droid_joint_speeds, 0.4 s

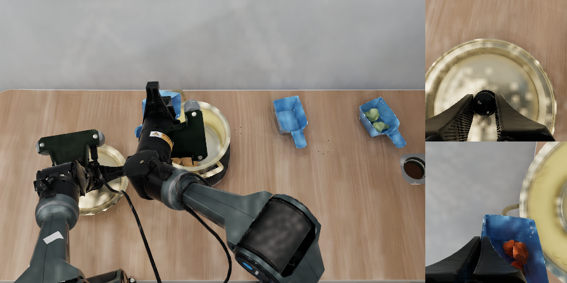R joints 53 92 -53 98 -50 17, 350 55 180, 90 -5 -44, -44 -10 -89, 1. L joints 13 70 -29 1 29 4, 239 220 78, 46 9 -88, 20 -98 0, 22. Camera -120 -42 976, 44 1 -90, 1 -100 0

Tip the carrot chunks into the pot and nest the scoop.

[0.05, -0.12, 0.35, -0.13, -0.11, 0.96, 1.00, 0.00, 0.00, 0.00, 0.00, 0.00, 0.00, 1.00]
